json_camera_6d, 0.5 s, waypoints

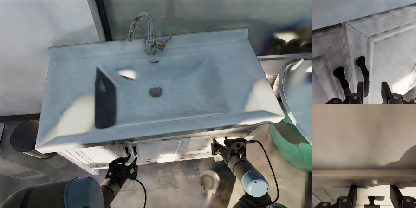R 307 176 955, -8 -33 94, 100 -9 5, 52. L -115 266 973, 39 -41 83, 89 41 -21, 29. Camera 762, 1 -48 -88
{"right": {"position": [0.307, 0.176, 0.955], "rotation": [-0.064, -0.940, -0.335, 0.995, -0.086, 0.050], "gripper": 0.052}, "left": {"position": [-0.115, 0.266, 0.973], "rotation": [0.250, -0.817, -0.520, 0.887, 0.408, -0.214], "gripper": 0.029}}

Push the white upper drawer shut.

{"right": {"position": [0.307, 0.175, 0.955], "rotation": [-0.063, -0.940, -0.336, 0.995, -0.086, 0.052], "gripper": 0.046}, "left": {"position": [-0.111, 0.258, 0.990], "rotation": [0.250, -0.817, -0.520, 0.888, 0.408, -0.214], "gripper": 0.029}}
